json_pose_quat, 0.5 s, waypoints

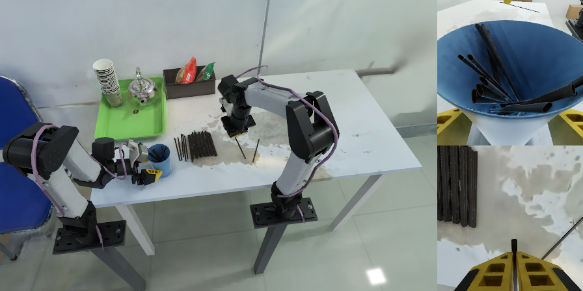R 272 -188 99, 18 5 -98, 26 -97 -1, 3. L 209 97 50, 17 -94 -29, -98 -19 4, 69. Camera -357 -40 851, 61 -9 -79, -13 -99 1
{"right": {"position": [0.272, -0.188, 0.099], "rotation": [0.016, -0.987, -0.129, -0.093], "gripper": 0.003}, "left": {"position": [0.209, 0.097, 0.050], "rotation": [0.391, 0.629, -0.500, 0.448], "gripper": 0.069}}

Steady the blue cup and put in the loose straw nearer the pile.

{"right": {"position": [0.273, -0.183, 0.117], "rotation": [0.017, -0.982, -0.139, -0.126], "gripper": 0.000}, "left": {"gripper": 0.065}}
